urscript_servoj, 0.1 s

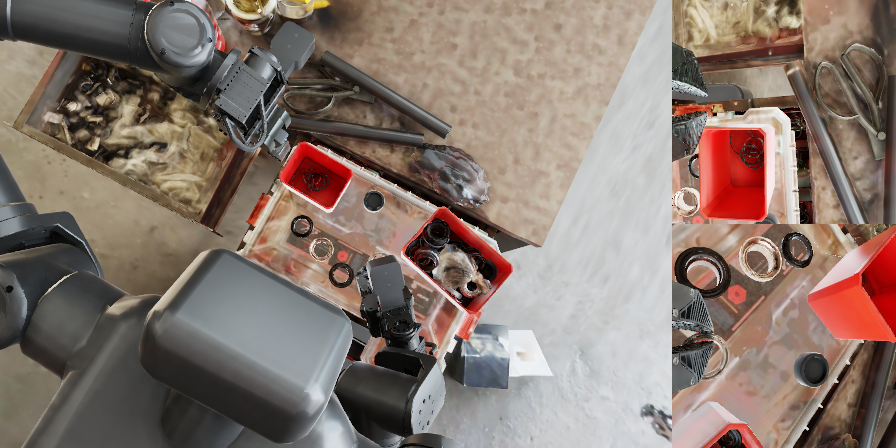R joints 32 -16 28 -149 41 70 43, 234 -81 22, 39 40 -83, 70 -71 -1, 8. L joints 69 122 61 -127 169 24 71, 313 171 161, 0 0 -100, -4 -100 0, 15. Camera 148 -50 1061, 12 7 -99, 50 -87 0
servoj([0.5607, -0.2771, 0.4969, -2.5993, 0.7189, 1.2210, 0.7540]) # right
rq_move(233) # right
servoj([1.2114, 2.1227, 1.0575, -2.2169, 2.9502, 0.4111, 1.2431]) # left
rq_move(214) # left

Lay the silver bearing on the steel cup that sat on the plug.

servoj([0.4756, -0.3429, 0.5791, -2.6828, 0.7781, 1.3268, 0.8344]) # right
rq_move(255) # right
rq_move(211) # left
